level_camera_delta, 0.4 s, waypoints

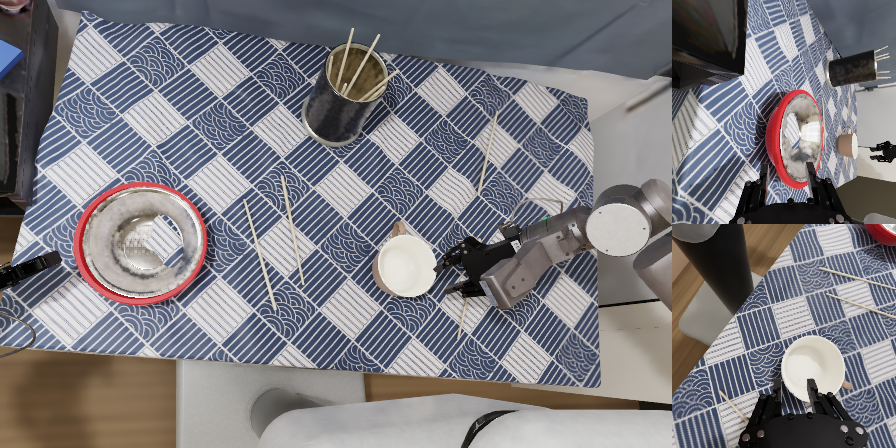R 361 711 113, -47 87 -18, -51 -9 86, 29. L -215 746 115, 67 53 52, 58 -81 9, 43. Camera 840, 24 94 25, 97 -25 0

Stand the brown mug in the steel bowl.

R502514489499494497498 L500500501500500500499
